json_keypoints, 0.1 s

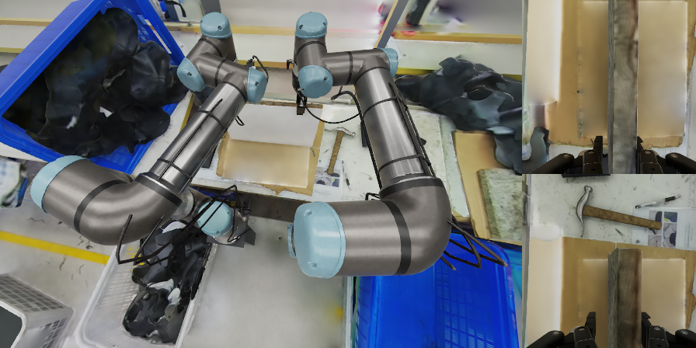R 433 -20 284, -1 0 -100, -100 -1 1, 47. L 429 220 282, 0 0 -100, -100 -1 0, 33. Camera -93 -3 981, 33 12 -94, 14 -99 -8
{"right": {"points": [434.1, -20.0, 404.4, 466.9, -19.6, 284.2, 400.0, -20.5, 284.5]}, "left": {"points": [429.5, 220.1, 402.2, 402.8, 220.0, 282.3, 455.4, 220.7, 282.1]}}

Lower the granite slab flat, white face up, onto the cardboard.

{"right": {"points": [434.3, -19.7, 404.1, 465.2, -19.4, 284.0, 402.0, -20.2, 284.3]}, "left": {"points": [429.6, 220.2, 402.0, 404.7, 220.2, 282.1, 453.5, 220.9, 281.9]}}
